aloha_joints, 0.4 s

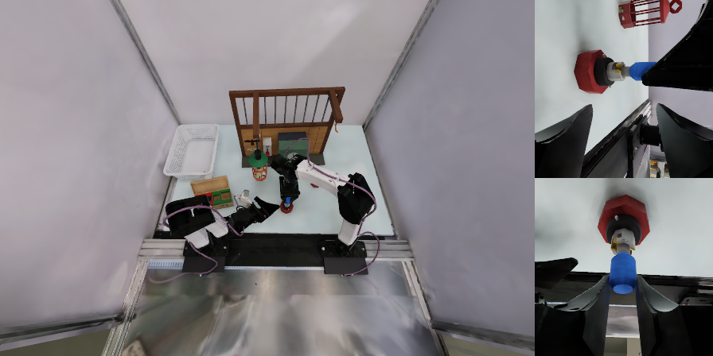R joints 46 103 80 -65 1 43, 202 -66 103, 3 2 -100, 4 -100 -2, 25. L joints -65 92 7 70 -19 -80, 165 3 85, 68 -69 -25, -1 -35 94, 70. Camera -180 7 961, 50 2 -86, 1 -100 -2
[-1.143, 1.612, 0.122, 1.217, -0.327, -1.396, 0.83, 0.795, 1.792, 1.393, -1.131, 0.010, 0.750, 0.29]

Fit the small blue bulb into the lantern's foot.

[-1.143, 1.612, 0.122, 1.217, -0.327, -1.396, 0.82, 0.775, 1.783, 1.348, -1.117, 0.014, 1.111, 0.00]
